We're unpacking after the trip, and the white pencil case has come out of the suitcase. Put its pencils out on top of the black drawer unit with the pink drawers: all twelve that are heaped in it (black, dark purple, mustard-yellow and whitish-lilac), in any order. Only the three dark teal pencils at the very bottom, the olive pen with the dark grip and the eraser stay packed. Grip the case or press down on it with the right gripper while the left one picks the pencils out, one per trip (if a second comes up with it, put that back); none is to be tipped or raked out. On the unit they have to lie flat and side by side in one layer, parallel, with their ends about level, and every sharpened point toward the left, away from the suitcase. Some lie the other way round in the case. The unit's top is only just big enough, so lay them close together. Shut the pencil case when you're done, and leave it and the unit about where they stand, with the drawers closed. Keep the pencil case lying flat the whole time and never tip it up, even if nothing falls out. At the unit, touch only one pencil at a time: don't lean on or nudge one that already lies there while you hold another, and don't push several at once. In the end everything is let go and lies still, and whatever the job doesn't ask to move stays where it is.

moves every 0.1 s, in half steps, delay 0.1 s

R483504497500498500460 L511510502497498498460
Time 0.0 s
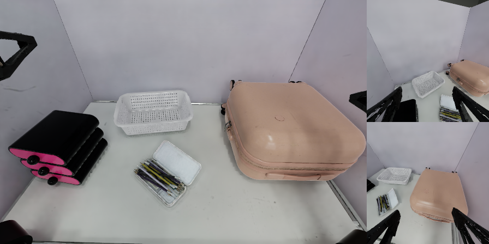C542 R590544319480541589597498523091 L427524331541503591591504459091

R468508494501496498460 L521520504494496499460
R435518487502492497460 L543546510482488496460
R426528489500500496460 L550566522475476491461
R407540491503502492460 L561592531456460487466
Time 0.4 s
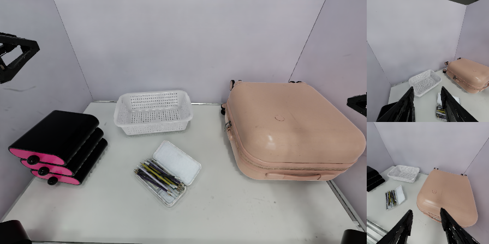C542 R573546314462542583590496543021 L438530330544510589589500455023

R396548496508504491469 L562614541441446484483
R388558498511498490489 L557624541427434480500
R377556496513488494500 L549624535422428477500
R368552495513478501500 L539622524415422473500
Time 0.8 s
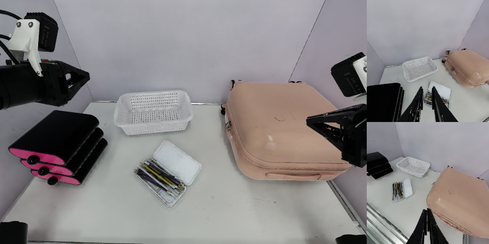C542 R553560312461547579584484551000 L455551337525544586597487479014

R357554495515468502500 L534628514411422473500
R353562493513458501500 L527626503408422470500
R345568490512450500500 L532638494402428472500
R347578491512444500500 L528648489399430477500
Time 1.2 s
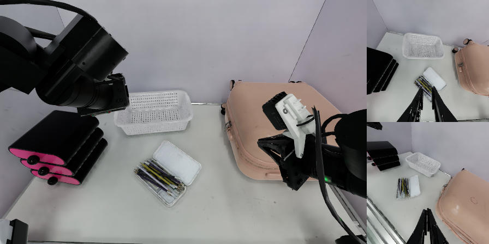C542 R533576310450549572572477566000 L466571341505576564595477520014

R348588494512442500500 L530648486398434478500
R360596502511444502500 L534648479403440482500
R365596505511444505500 L538644477407444482500
R373598507512448507500 L537640476420452485500
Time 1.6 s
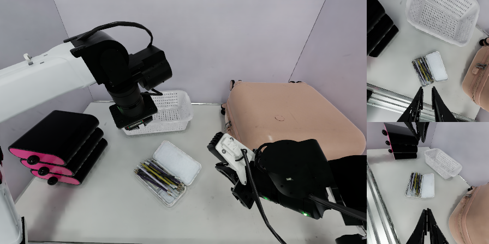C542 R515599311439554557551472581000 L473596342498597524583488554014

R380600510511450509500 L537636478432458488500
R389602515511458512500 L531620481453470492500
R395602521512464515500 L525612487473480495500
R410588524512476519500 L517594492485488498500
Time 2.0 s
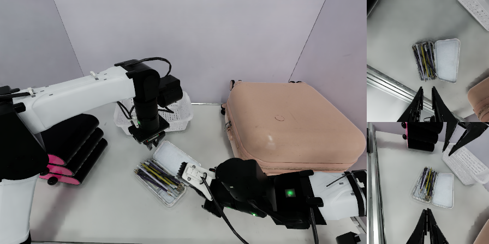C542 R504621312433559546535470589000 L477614340498600501576501565014

R420572526511484524500 L513576501494492499500
R435542525510490525500 L511552505497494498500
R442522525510494525500 L505540503
R456500522510498522500 L498524499
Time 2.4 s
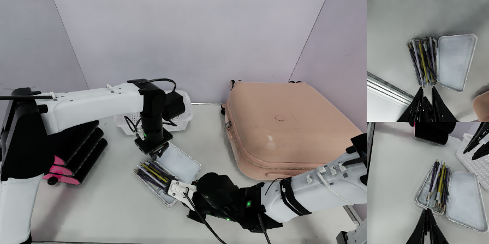C542 R495640315430558542530470591000 L480624341500600499575501566014

R462488519511498521500 L495514497
R469472516510500518500 L492508495496496502500
R473464516508500517500 L490506494495496504500
R477462514508500514500 L488506493495496504500
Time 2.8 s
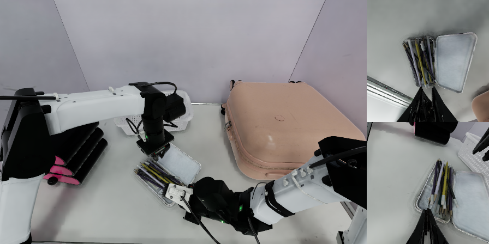C542 R494642315428555543531470590000 L480625341501600500575499566014

R478464512506500513500 L488506493497496505500
R481466512506500513500 L488506493497496505500
R481468512507500511500 L486504491497496505500
R481468512507500511500 L486504491497496505500
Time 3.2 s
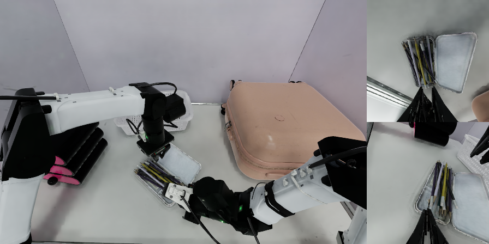C542 R493641316428554543531470590000 L480625341501600500575499566014

R484470511505500510500 L486502491497496505500
R484470511505500510500 L486502491497496505500
R484470511505500510500 L488500493497496505500
R484470511505500510500 L488500493497496505500
R484470511505500510500 L488500493497496505500
R484470511505500510500 L488500493497496505500
R484472511505500510500 L488500493497496505500
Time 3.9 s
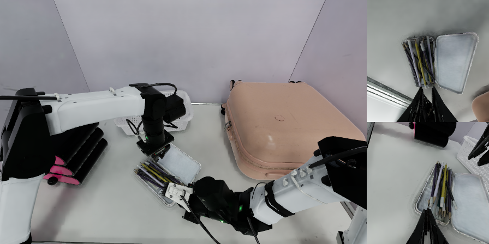C542 R493641316427553543531470590000 L480625341501600500574499567014

R487476509505500508500 L488500493497496505500
R492484505 L488500493497498505500
R496492502 L488500493
R497494501 L490500494
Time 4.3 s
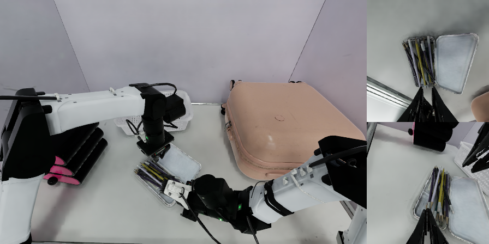C542 R491638317426550544532469590000 L480625341501600500574499568014

R496494502 L490500494
R497494501 L490500494
R497494501 L490500494
R499496502 L490500494
R499496502 L490500494
R499496502 L490500494
R499496502 L492500495
R499496502 L493498496
R499496502 L496498500
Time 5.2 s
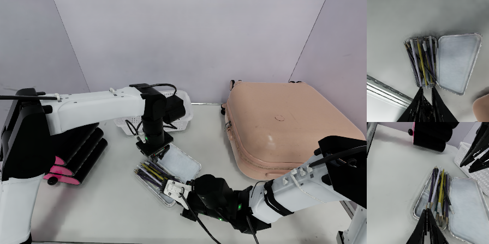C542 R491638317425550544532469589000 L479626340500600499574501568014

R499496502
R497496501
R498496499
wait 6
R492504495499490502500 L501498484500496500500
R482512491499480502500 L500500467498492499500
R475520487500482500500 L502522444498484496500
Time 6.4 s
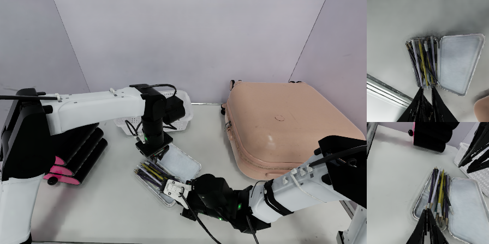C542 R490638316424549542530469590000 L478628339497600497572504569014

R472532487500488500500 L510534435499478490500
R481534486499492497500 L521542452502480485500
R489528488 L533544478504484482500
R493524489 L537536502506490483500
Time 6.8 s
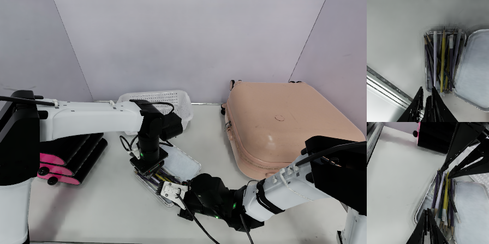C542 R488641317423550539527469591000 L475636328494600494567508574014

R492524490 L534528510506494483500
R495530490 L532514509504496486500
R497532489 L526510504503498488500
R497528489 L522504502502500489500
